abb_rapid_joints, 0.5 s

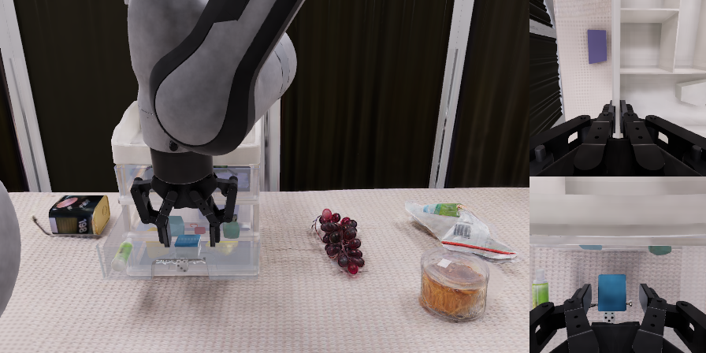R joints 9 16 32 -134 -31 151 21, 413 103 103, 16 0 -99, -1 -100 0, 54. L joints -4 17 -4 -104 1 120 37, 624 162 235, -1 0 -100, -100 2 1, 5. Camera -180 22 445, 92 -4 -40, -4 -100 0
T_ROB_R: MoveAbsJ [8.7,15.8,32.0,-133.6,-31.1,151.0,21.1], vmax, fine, tool0;
T_ROB_R: g_MoveTo 53.9;
T_ROB_L: MoveAbsJ [-4.3,17.1,-3.7,-103.6,1.2,120.2,37.5], vmax, fine, tool0;
T_ROB_L: g_MoveTo 4.8;

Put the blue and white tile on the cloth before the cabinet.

T_ROB_R: MoveAbsJ [9.8,17.1,30.8,-133.1,-32.8,151.8,22.6], vmax, fine, tool0;
T_ROB_R: g_MoveTo 8.9;
T_ROB_L: g_MoveTo 0.2;
